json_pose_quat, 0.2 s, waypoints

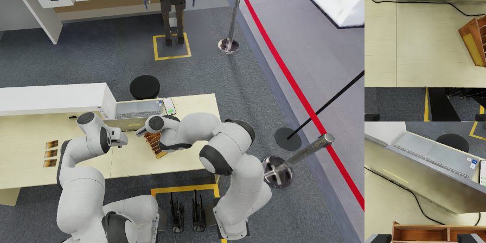R 480 169 236, 43 23 -87, 49 -87 1, 53. L 325 363 331, -4 -2 -100, 2 -100 2, 78. Camera -84 9 1253, 49 -3 -87, -9 -100 -2
{"right": {"position": [0.480, 0.169, 0.236], "rotation": [0.058, -0.936, -0.245, -0.245], "gripper": 0.053}, "left": {"position": [0.325, 0.363, 0.331], "rotation": [0.008, 1.000, 0.009, -0.019], "gripper": 0.078}}

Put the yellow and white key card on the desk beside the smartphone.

{"right": {"position": [0.478, 0.168, 0.237], "rotation": [0.055, -0.936, -0.246, -0.245], "gripper": 0.050}}
